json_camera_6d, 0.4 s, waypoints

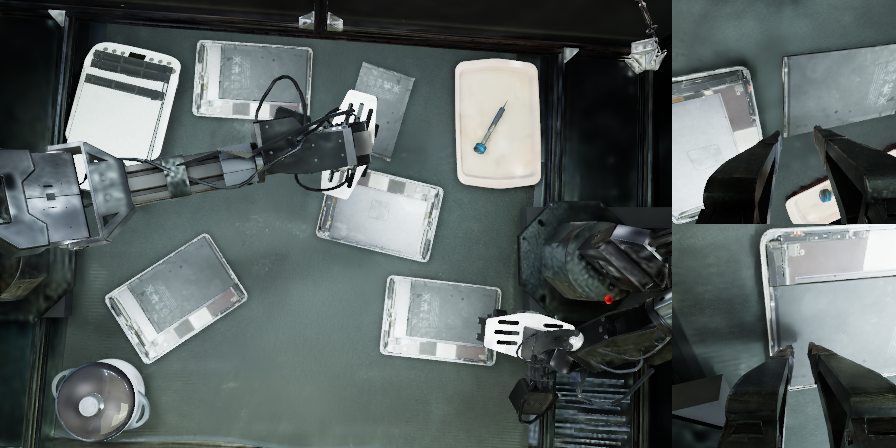R 266 165 818, -23 5 97, -97 -13 -23, 9. L 40 -125 782, 12 -18 98, 27 -94 -21, 23. Camera 840, 6 -7 -100
{"right": {"position": [0.266, 0.165, 0.818], "rotation": [-0.114, 0.990, -0.078, -0.965, -0.129, -0.227], "gripper": 0.009}, "left": {"position": [0.040, -0.125, 0.782], "rotation": [-0.956, -0.285, 0.069, 0.265, -0.942, -0.207], "gripper": 0.023}}

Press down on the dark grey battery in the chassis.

{"right": {"position": [0.264, 0.167, 0.827], "rotation": [-0.104, 0.992, -0.073, -0.966, -0.118, -0.230], "gripper": 0.008}, "left": {"position": [0.040, -0.125, 0.782], "rotation": [-0.956, -0.285, 0.068, 0.266, -0.942, -0.206], "gripper": 0.022}}
